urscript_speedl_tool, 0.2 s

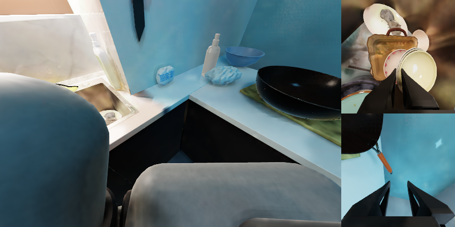R 596 75 157, 86 13 50, 4 -98 19, 41. L -459 352 230, 43 82 38, 90 -39 -17, 12. Base. Camera 311, 0 72 70, 100 0 0

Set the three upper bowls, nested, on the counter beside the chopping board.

speedl(in_tool([0.000, 0.000, 0.000, 0.00, 0.00, 0.00]), a=5) # right
rq_move(136) # right
speedl(in_tool([0.003, 0.008, -0.006, -0.03, 0.02, 0.01]), a=5) # left
rq_move(255) # left
set_base([0.000, 0.000, 0.00])
